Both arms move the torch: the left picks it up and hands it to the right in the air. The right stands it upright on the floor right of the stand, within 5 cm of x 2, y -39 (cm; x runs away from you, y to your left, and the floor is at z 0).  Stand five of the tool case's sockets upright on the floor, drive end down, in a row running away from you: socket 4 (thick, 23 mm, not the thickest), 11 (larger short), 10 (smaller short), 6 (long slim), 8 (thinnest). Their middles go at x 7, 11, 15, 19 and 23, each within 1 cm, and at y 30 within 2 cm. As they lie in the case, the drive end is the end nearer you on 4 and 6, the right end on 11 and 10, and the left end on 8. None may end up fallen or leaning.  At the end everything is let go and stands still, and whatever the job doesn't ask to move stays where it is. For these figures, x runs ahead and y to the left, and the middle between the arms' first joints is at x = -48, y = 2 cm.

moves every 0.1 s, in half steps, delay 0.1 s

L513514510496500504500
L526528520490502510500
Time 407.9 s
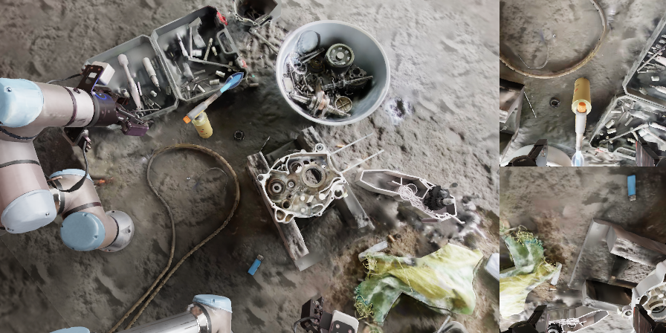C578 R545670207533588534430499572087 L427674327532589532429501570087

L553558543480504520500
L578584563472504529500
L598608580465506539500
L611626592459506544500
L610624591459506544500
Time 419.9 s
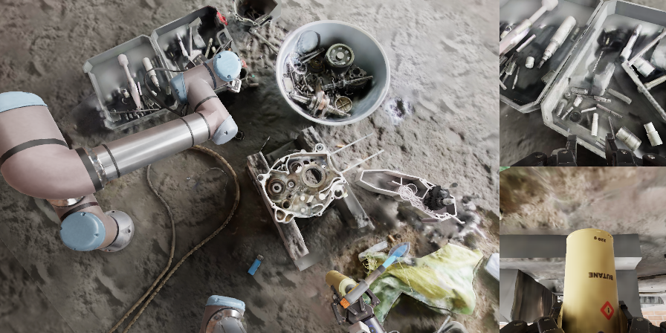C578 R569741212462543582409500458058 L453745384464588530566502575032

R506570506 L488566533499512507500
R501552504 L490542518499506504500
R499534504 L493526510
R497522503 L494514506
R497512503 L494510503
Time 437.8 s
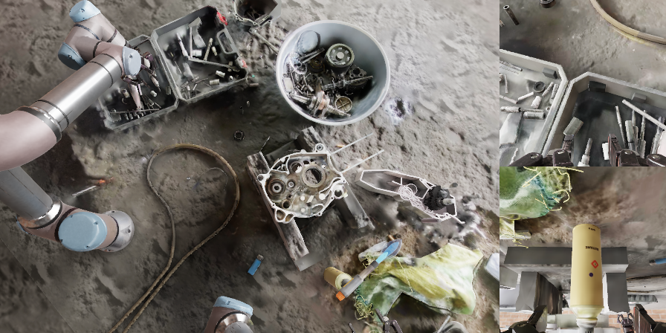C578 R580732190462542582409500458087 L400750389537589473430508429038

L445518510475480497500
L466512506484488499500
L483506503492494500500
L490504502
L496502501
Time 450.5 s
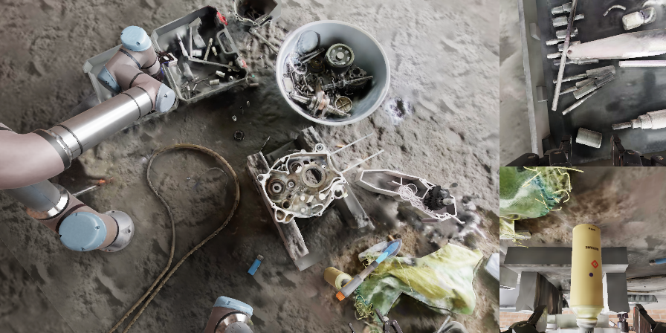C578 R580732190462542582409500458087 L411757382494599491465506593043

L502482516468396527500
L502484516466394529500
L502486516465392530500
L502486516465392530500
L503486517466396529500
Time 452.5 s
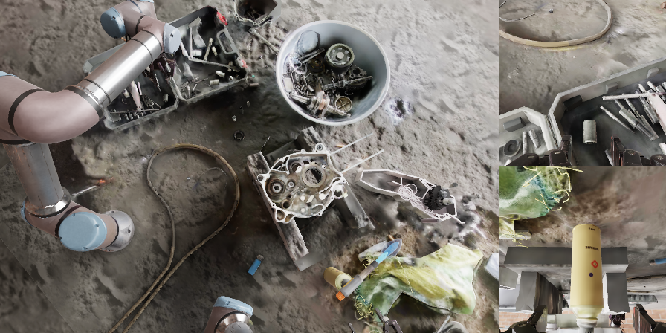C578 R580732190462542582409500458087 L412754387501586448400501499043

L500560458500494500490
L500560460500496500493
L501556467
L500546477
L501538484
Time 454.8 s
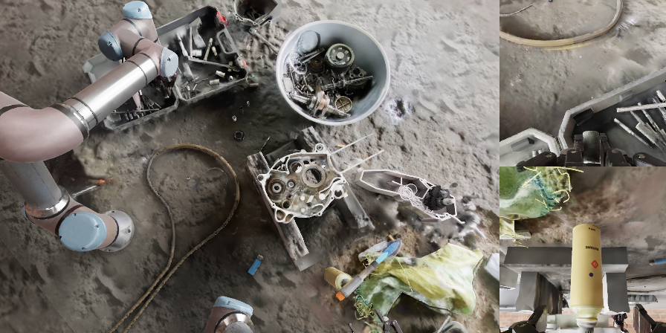C578 R580732190462542582409500458087 L419753378506595469401509507018

L656486429596542462490
L662492426597542461490
L665494424599542460490
L665494421599542460490
L665494421599542460490
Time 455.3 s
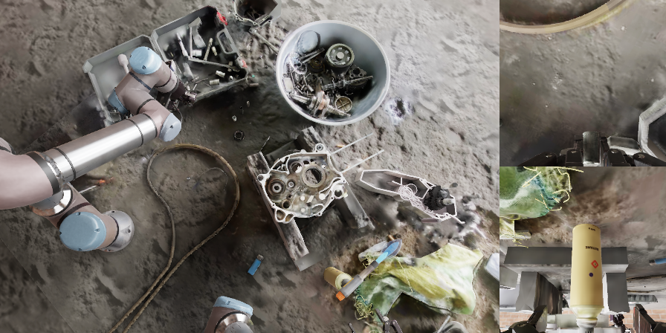C578 R580732190462542582409500458087 L444753367523596515408517536018

L665494418599542460490
L655504422597542461490
L645518427594542461490
L613546442585536465490
L583570455575532470490
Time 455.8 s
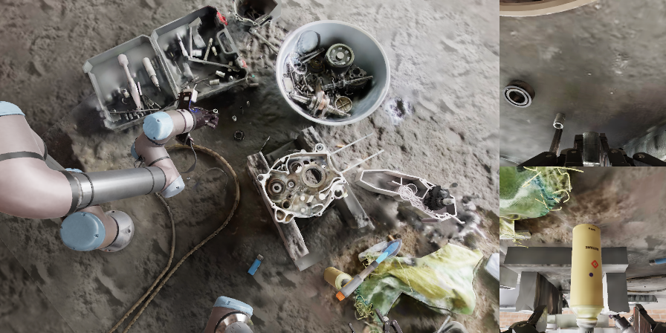C578 R580732190462542582409500458087 L467755357548573550422509561018

L552578470556524477490
L528578480542518483490
L511566489527510490490
L503552494515506493490
L501534499508502497490
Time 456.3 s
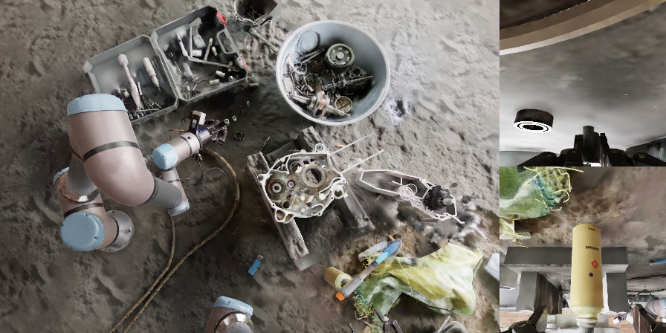C578 R580732190462542582409500458087 L474766353560554559429501571018

L501520501
L503510503503500500527
L503504503501500499527
L503500503500500500527
L503498503500500500527
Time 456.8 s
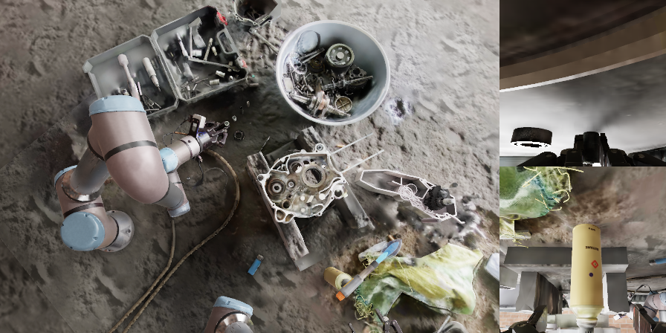C578 R580732190462542582409500458087 L474768353560553560430500571022

L503498503500500500523
L501498501500500500507
hold
hold
hold
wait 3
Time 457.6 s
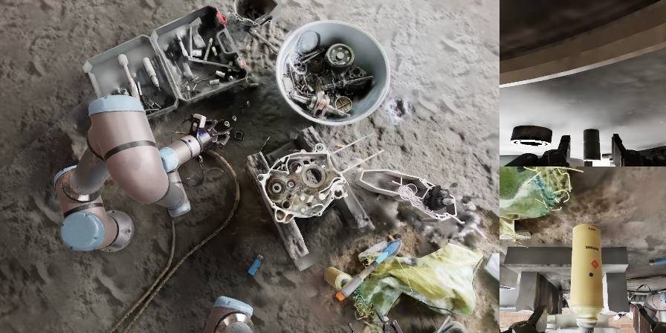C578 R580732190462542582409500458087 L474768353560553560430500571045

hold
L491488492
L483474483
L464446482496502507500
L449420483492504514500
L445412510480508531500
L449422520481510534500
L451426544472512546500
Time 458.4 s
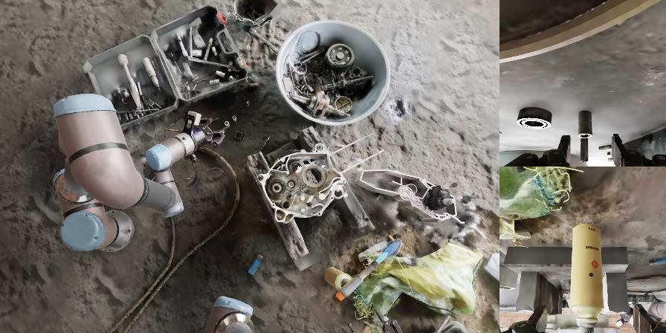C578 R580732190462542582409500458087 L468758352557560556431498572045

L461440543475512540500
L471450564468514553500
L482458581461518563500
L494470598454520575500
L501474610448522581500
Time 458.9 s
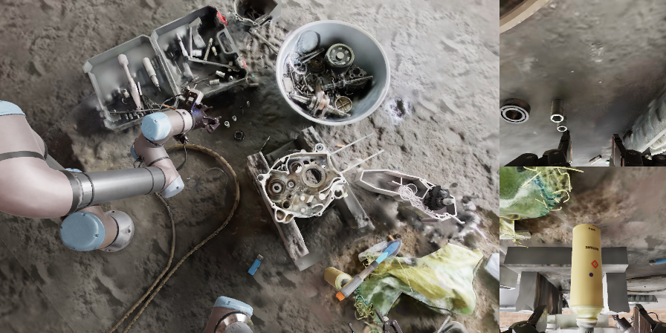C578 R580732190462542582409500458087 L464752361541581541438492578045

L505478617444524588500
L508480626441526591500
L508484629439526597500
L510484633437528598500
L510486630439528597500
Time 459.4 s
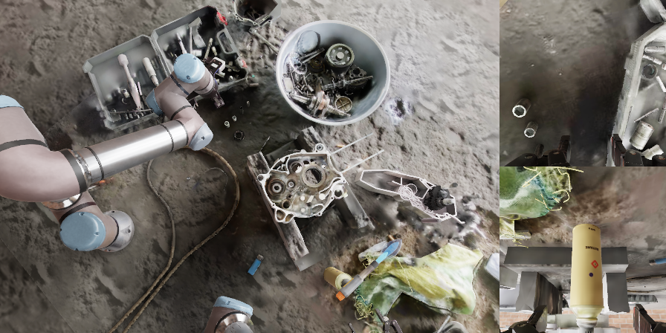C578 R580732190462542582409500458087 L466750378506599515452490587045

L508488629439528597500
L502502617446524587500
L498514605451522578500
L494522583461518563500
L492528562471514547500
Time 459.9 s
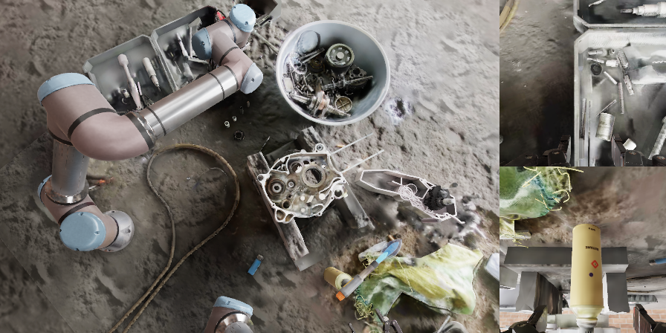C578 R580732190462542582409500458087 L468749396463592490466497594045

L492524540482508530500
L495518523489506517500
L496512513494502509500
L497508506
L497506503
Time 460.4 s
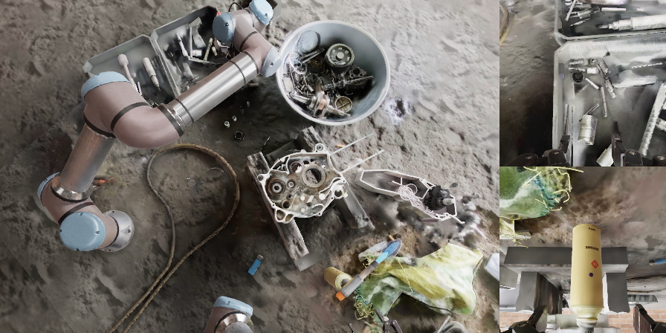C578 R580732190462542582409500458087 L467752401452586484469500595045

L499504501
hold
hold
hold
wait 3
L490512496500510500486
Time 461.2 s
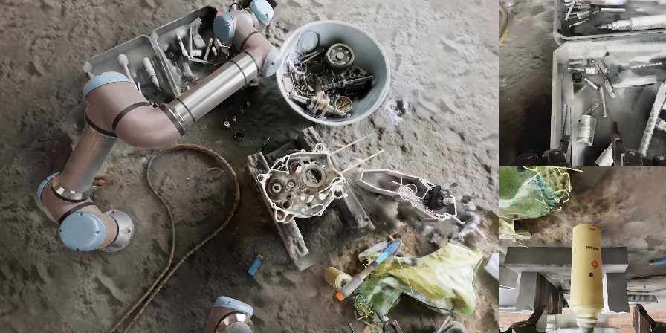C578 R580732190462542582409500458087 L467753401451586484469500595045

L480526492500520500486
L467544485500532500486
L459554479501542501490
L460558481501538501495
L467554485501530501500
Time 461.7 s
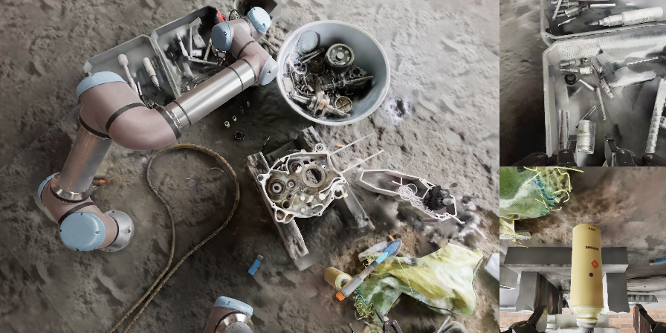C578 R580732190462542582409500458087 L463759399449586491483500598031

L477546489500520500500
L484538493501510499500
L493524496
L497514497
L499506499500502500469
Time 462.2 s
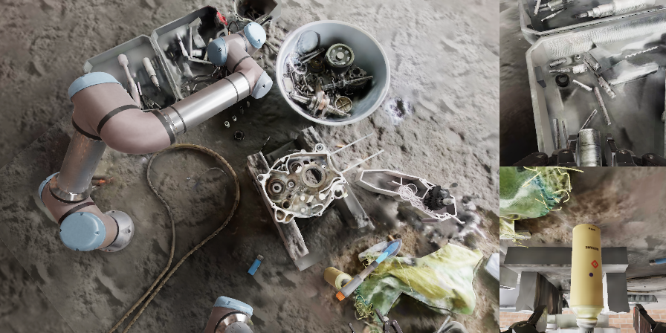C578 R580732190462542582409500458087 L460765398449586495490500600031

L501500499500502500469
L501498499500502500469
hold
L501498499500500500476
L501496499500500500476
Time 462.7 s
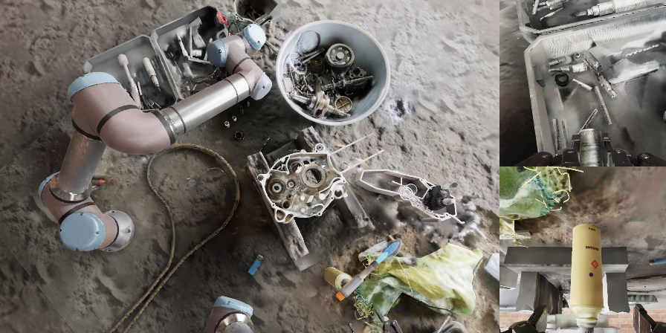C578 R580732190462542582409500458087 L460765398448586495491500600024

L501496501500500500476
L500498500
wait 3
L504482501
L507464501
L507428493507494484490
L510396484514490472490
L511406452524480450490
L511426424531474432490
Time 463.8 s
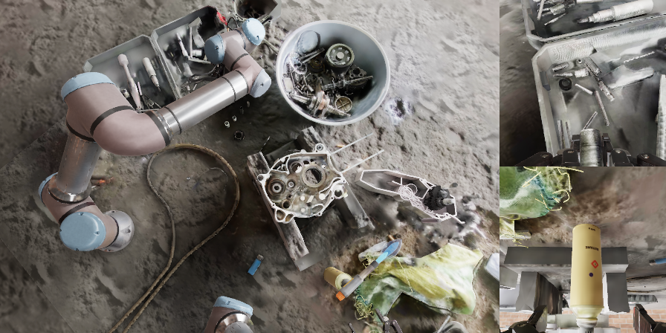C578 R580732190462542582409500458087 L461756397455589497489497599024

L512456397537470419490
L514480377540466411490
L514496366542466406490
L513504358543466405490
L513506356544466403490
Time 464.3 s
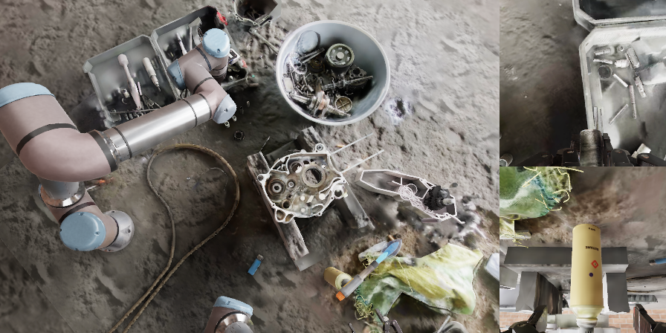C578 R580732190462542582409500458087 L464751381496599513468486594024

L511506354544464403490
L510504353543464402490
L509502351543464402490
L506514360543466402490
L504526367543466402490
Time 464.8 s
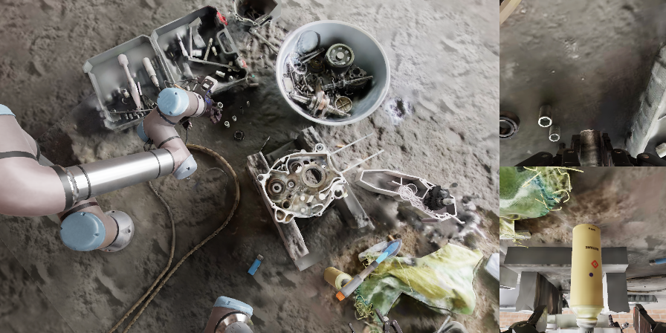C578 R580732190462542582409500458087 L467753360537585538446487583024

L500552391539468412490
L495578414535472419490
L492584436529476433490
L488584455522482446490
L486574466515486462490
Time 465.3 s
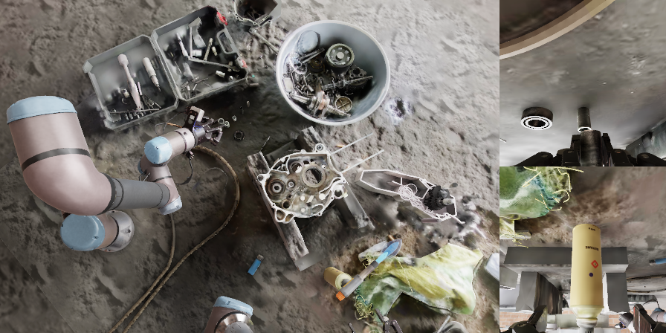C578 R580732190462542582409500458087 L469760349557561556433495574024

L484562479510490473490
L487542487506494486490
L490526493501498493490
L493516496500500497514
L496508499500500500514
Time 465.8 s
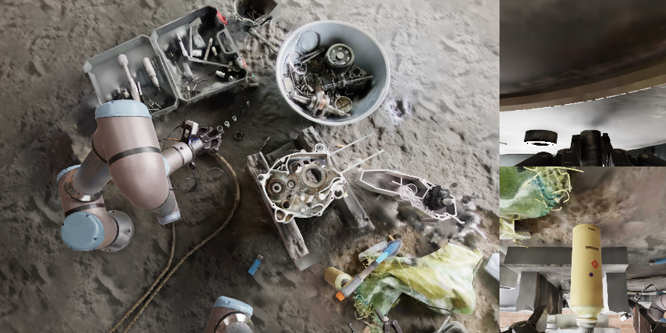C578 R580732190462542582409500458087 L468767347561551560430500571024

L496506499500500500514
L497504500500500500514
L497504500500500500513
hold
hold
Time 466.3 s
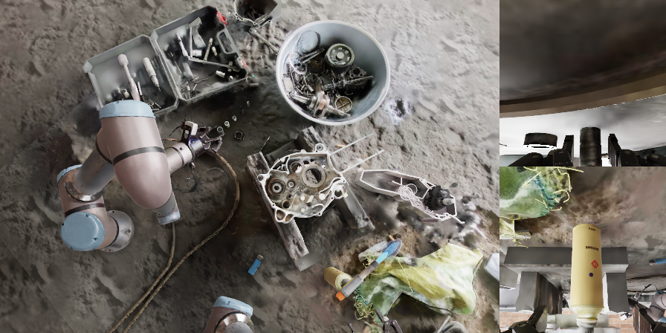C578 R580732190462542582409500458087 L467768347561551560430500571038

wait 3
L491482489
L483468480
L459436488497500503500
L438410501494500506500
L415390535489500511500
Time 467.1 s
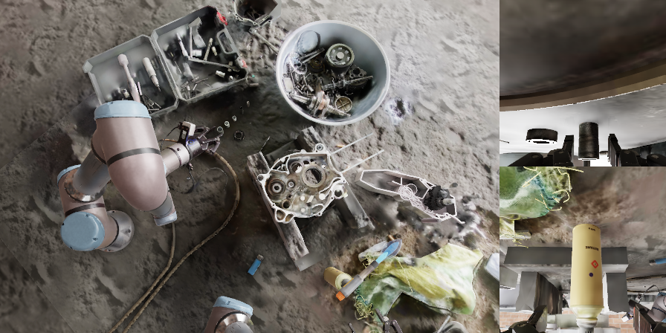C578 R580732190462542582409500458087 L464763345561552560430500571038

L400378565486500514500
L400384579485500516500
L405392583485500516500
L423410570487500513500
L438428557490500510500
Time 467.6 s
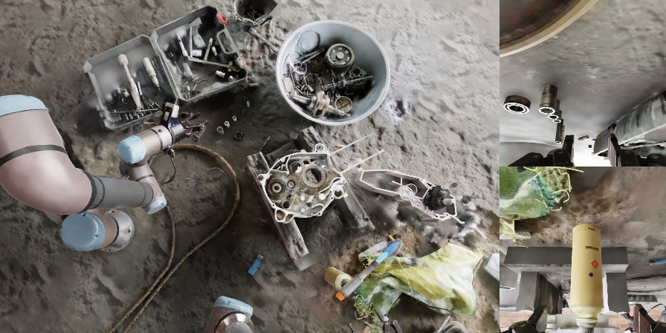C578 R580732190462542582409500458087 L450747355556561556430500571038

L459450539493500507500
L475468523
L487482513
L494490506
L499494504
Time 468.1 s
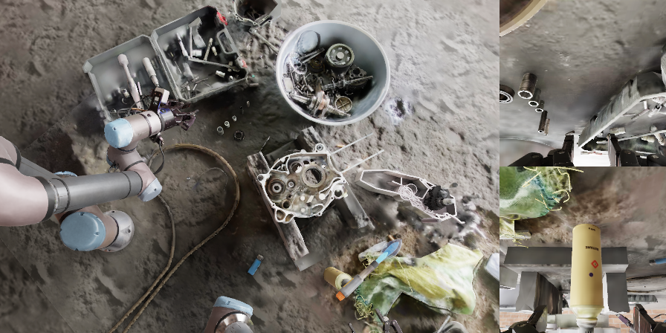C578 R580732190462542582409500458087 L445741360554565554430500571038

L500496503
hold
hold
hold
hold
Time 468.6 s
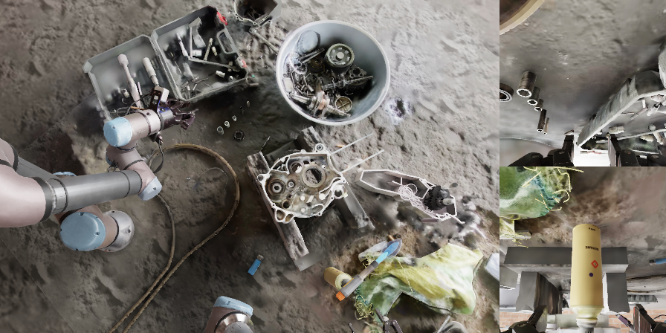C578 R580732190462542582409500458087 L445741360554565554430500571038

hold
hold
hold
hold
hold
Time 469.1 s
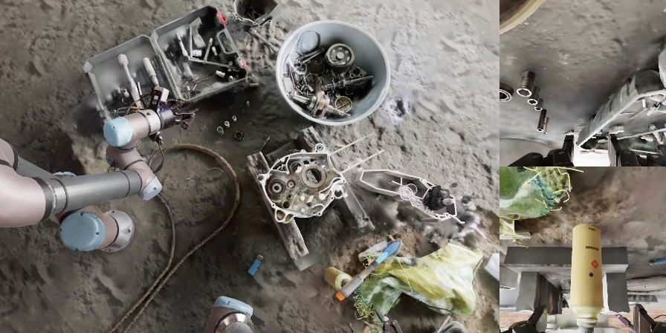C578 R580732190462542582409500458087 L445741360554564554430500571038

hold
hold
hold
hold
hold
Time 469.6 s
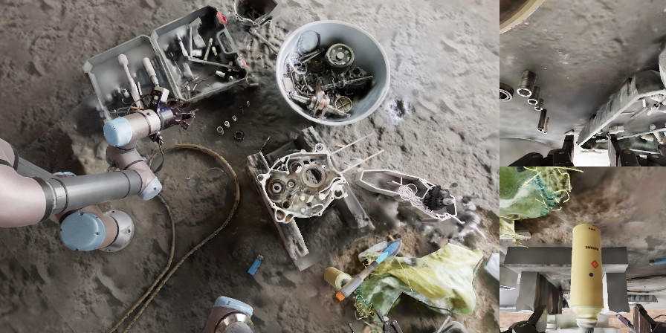C578 R580732190462542582409500458087 L445741360554564554430500571038

done
